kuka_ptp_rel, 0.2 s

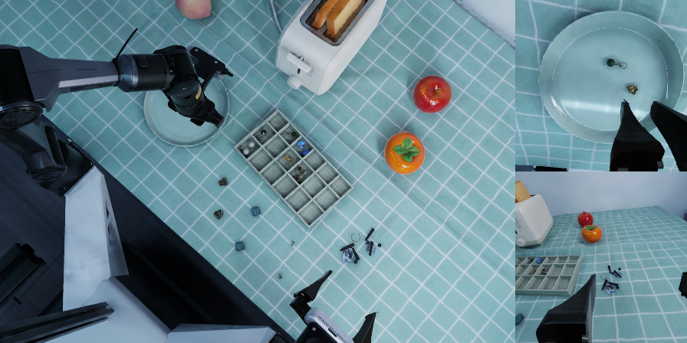R joints 3 1 2 -8 23 11, 172 -299 125, 93 0 -37, -4 -100 -8, 100. L joints -27 97 -55 -2 52 -36, 255 159 47, -1 0 -100, 13 -99 0, 29. Camera 113 -146 1030, 14 13 -98, 66 -75 -1

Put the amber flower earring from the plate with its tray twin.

L: PTP_REL {A1 0.69, A2 0.89, A3 -0.66, A4 0.05, A5 -0.32, A6 0.62}
L: GRIP(30.6)
